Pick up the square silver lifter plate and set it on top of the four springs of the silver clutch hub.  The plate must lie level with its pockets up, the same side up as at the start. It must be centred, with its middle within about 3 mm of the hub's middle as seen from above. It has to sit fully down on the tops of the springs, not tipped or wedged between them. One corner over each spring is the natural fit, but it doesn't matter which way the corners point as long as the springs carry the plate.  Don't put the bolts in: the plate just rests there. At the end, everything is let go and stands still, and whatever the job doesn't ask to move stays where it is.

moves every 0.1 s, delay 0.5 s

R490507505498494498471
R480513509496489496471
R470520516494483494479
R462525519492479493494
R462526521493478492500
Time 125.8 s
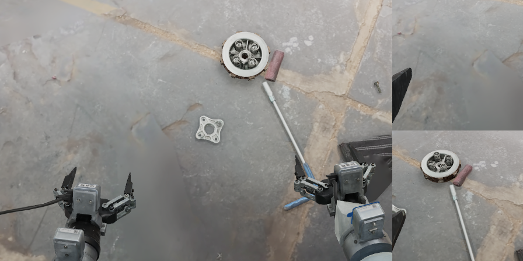C578 R557777299483557580598498522101e596704159 L456780290509559581600498490102e439703145

R463527520493478492500
R464531519492477492500e521524573
R464532520492477492500e516521579
R467533520493478491500
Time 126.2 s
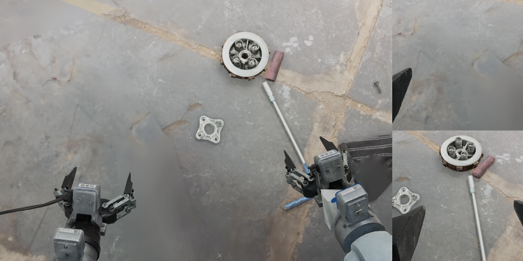C578 R548784302473565571591494540073e601710169 L456780290509559581600498490102e439703145

R468534519493478492500
R470537518492478492500
R473540518492478491500
R477537515492481492500
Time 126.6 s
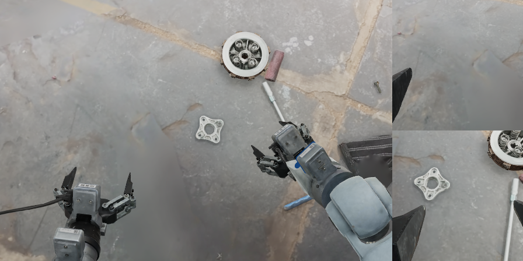C578 R530797310459577549569492572073e609722200 L456780290509559581600498490102e439703145

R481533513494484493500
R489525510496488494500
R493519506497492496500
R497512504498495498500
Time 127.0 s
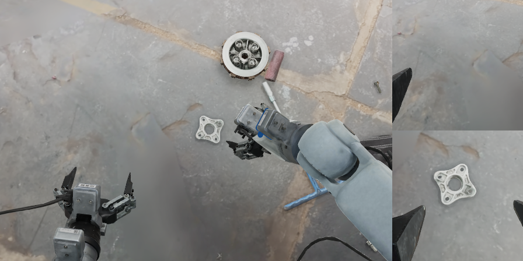C578 R516812316456586525541495591073e607726229 L456780290509559581600498490102e439703145

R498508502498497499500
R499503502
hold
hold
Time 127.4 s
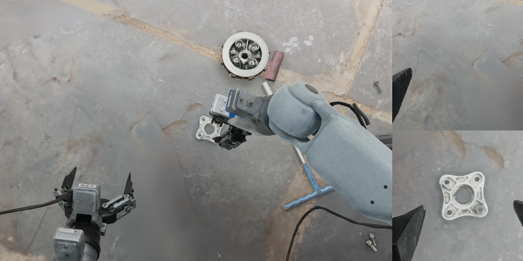C578 R510822320459591511523498597073e599726248 L456780290509559581600498490102e439703145

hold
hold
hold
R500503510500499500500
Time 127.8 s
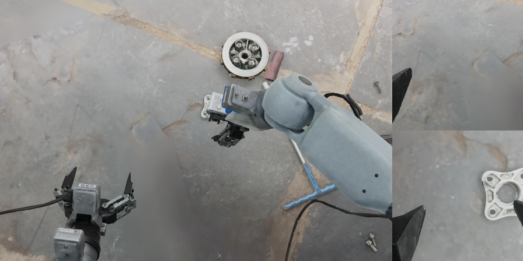C578 R509824320460591509521500598073e597726251 L456780290509559581600498490102e439703145

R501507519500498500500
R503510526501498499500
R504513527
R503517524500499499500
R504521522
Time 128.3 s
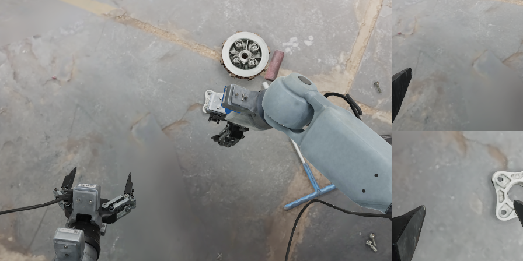C578 R509824321460591508520500598073e597726252 L456780290509559581600498490102e439703145

R505521512
R505520505
R503515501
R502510500
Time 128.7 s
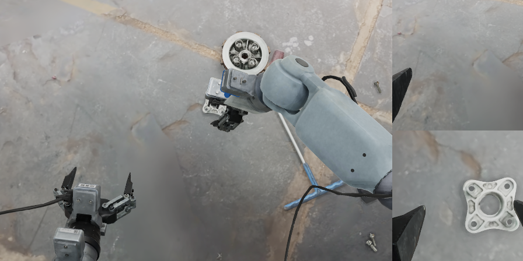C578 R508828331459591508517499599073e591725259 L456780290509559581600498490102e439703145

R502504501
R501502501
hold
hold
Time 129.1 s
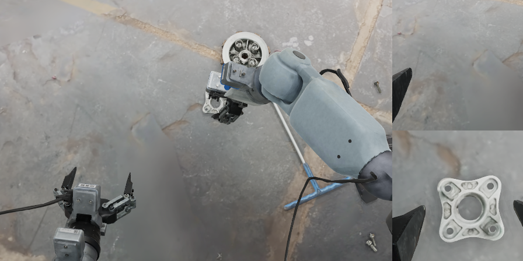C578 R509835335460591508517499599073e585725263 L456780290509559581600498490102e439703145

hold
hold
R500499500500500500460
R500500500500500500460
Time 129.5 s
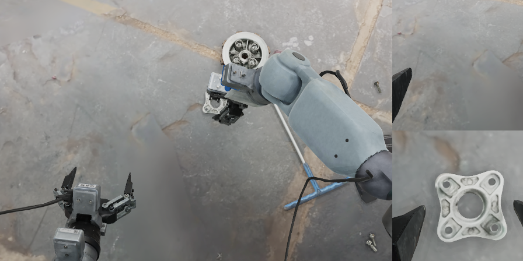C578 R509837335460591508517499599073e583725263 L456780290509559581600498490102e439703145

R500500500500500500460
R500500500500500500460
R500500500500500500460
R500500500500500500460
R501490500
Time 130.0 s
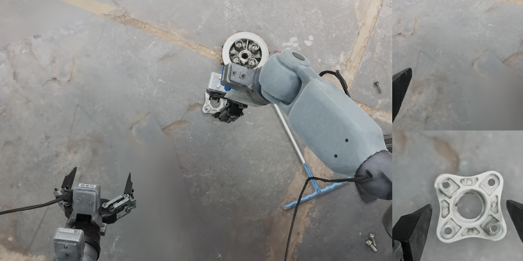C578 R509837335460591508517499599048e583725263 L456780290509559581600498490102e439703145

R501480501
R502465506
R503455509
R511453523
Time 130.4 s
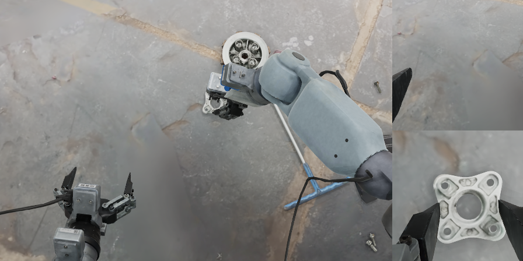C578 R509837335460591508517499599048e584725263 L456780290509559581600498490102e439703145

R516457533
R526476544
R531494549
R531513541
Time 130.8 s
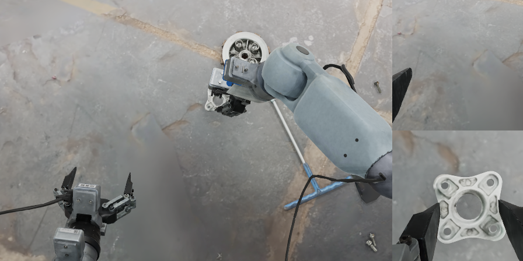C578 R511828336461592507517500599048e588723264 L456780290509559581600498490102e439703145

R526523532
R517524518
R513520510
R508514505
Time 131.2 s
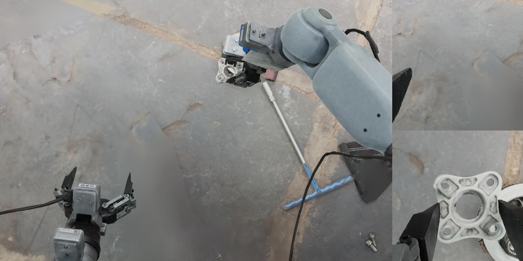C578 R519814353460591508516498599048e590717272 L456780290509559581600498490102e439703145

R505509503
R503504502
R501502501
hold
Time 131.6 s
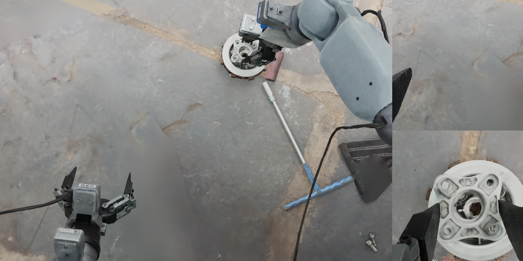C578 R526822362460591508516499599048e583714279 L456780290509559581600498490102e439703145

hold
hold
hold
R499501502
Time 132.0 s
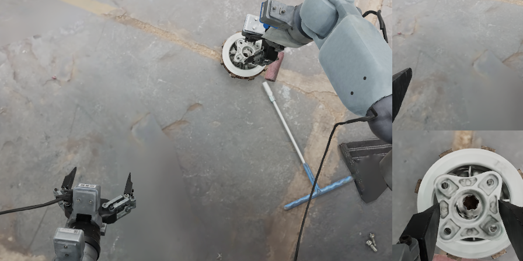C578 R527825363460591508517499599048e580713281 L456780290509559581600498490102e439703145

R498502505
R498502504
R500502502
R502503500
R501503500
R500502500
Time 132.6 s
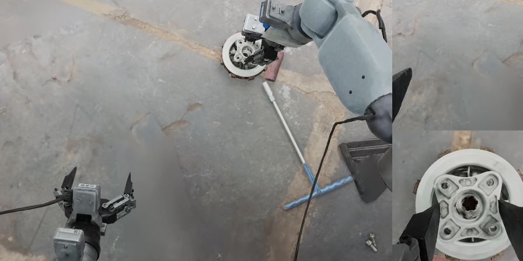C578 R526825364460591508517499599048e578712282 L456780290509559581600498490102e439703145

hold
hold
hold
hold
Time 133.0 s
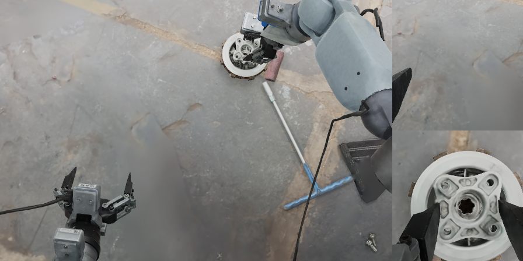C578 R526826364460591508517499599048e576712283 L456780290509559581600498490102e439703145

R500501500
R500502500
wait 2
R501501500
hold
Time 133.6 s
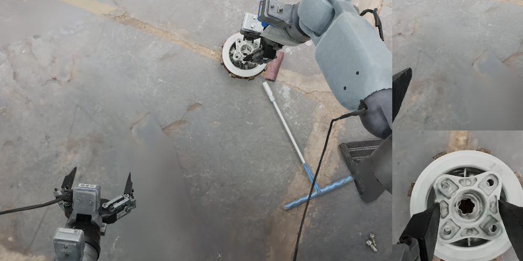C578 R526826364460591508517499599048e576712283 L456780290509559581600498490102e439703145

R500502500
R500502500
hold
hold
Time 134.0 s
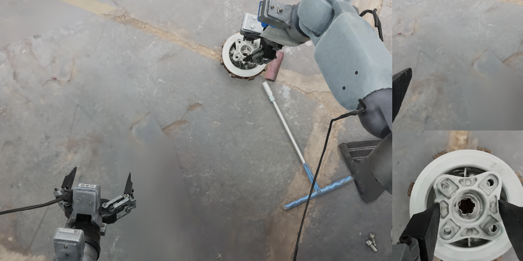C578 R526827364460591508517499599048e575712283 L456780290509559581600498490102e439703145

hold
hold
R500501500500500500525
R500500500500500500525
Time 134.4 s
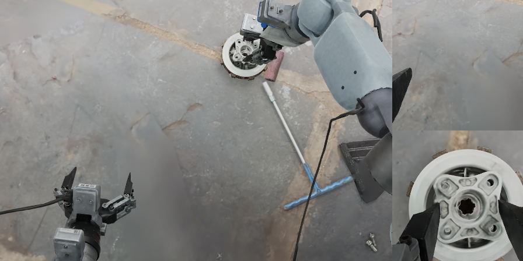C578 R526827364460591508517499599048e574712283 L456780290509559581600498490102e439703145

R500500499500500500522
R500500499500500500508
R502501499
R502501499
hold
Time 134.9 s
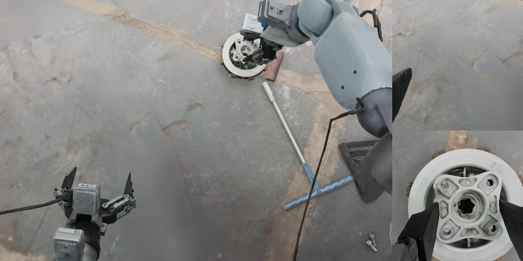C578 R526827364460591508517499599065e574712283 L456780290509559581600498490102e439703145

hold
R499481500
R499461500
R496448503
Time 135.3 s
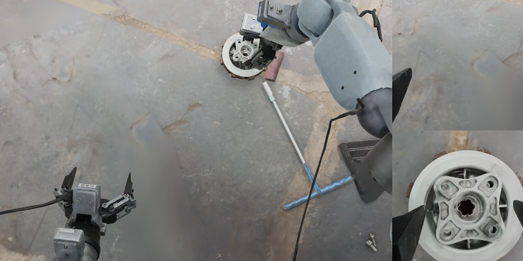C578 R526827364460591508517499599072e575712283 L456780290509559581600498490102e439703145

R491445503
R491466501
R494487501
R497499499
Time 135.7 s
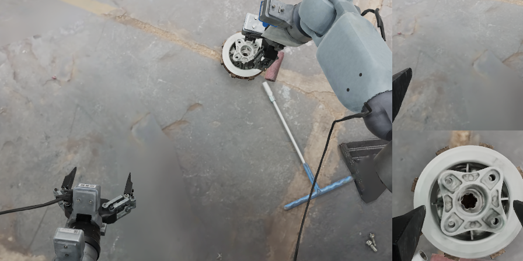C578 R529821363462592507518500598072e581712282 L456780290509559581600498490102e439703145

hold
hold
hold
hold
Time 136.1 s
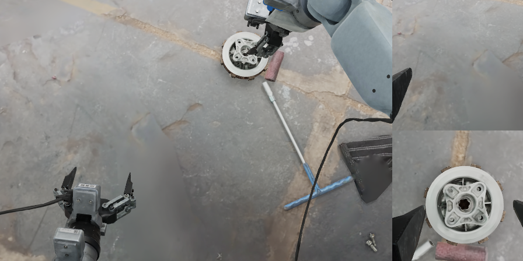C578 R527807364460591508517499599072e590711279 L456780290509559581600498490102e439703145

hold
hold
hold
hold
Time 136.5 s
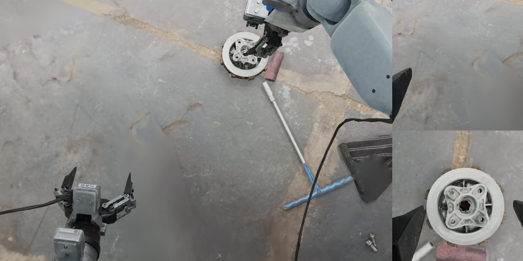C578 R527807364460591508517499599072e590711279 L456780290509559581600498490102e439703145

hold
hold
hold
hold
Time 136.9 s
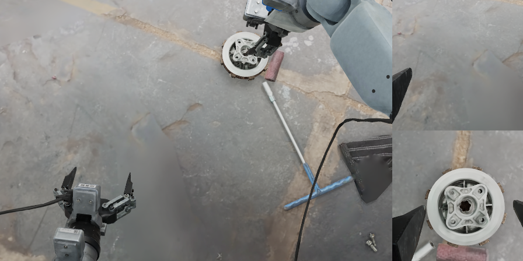C578 R526807364460591508517499599072e590711279 L456780290509559581600498490102e439703145

done
